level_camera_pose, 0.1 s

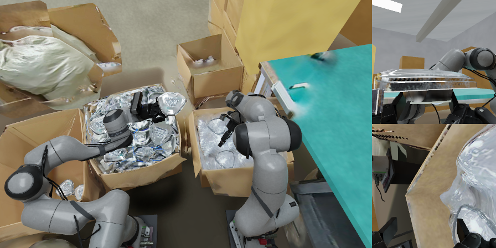R 180 1080 542, -52 65 -56, 34 75 56, 88. L -80 731 570, 94 -33 -7, -7 1 -100, 68. Camera 1551, -2 84 54, 100 3 0
R545770385448565444534575556088 L480683393594467493493501400068

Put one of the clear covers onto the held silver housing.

R545773386460571442526569567088 L480684382593468481480498402027
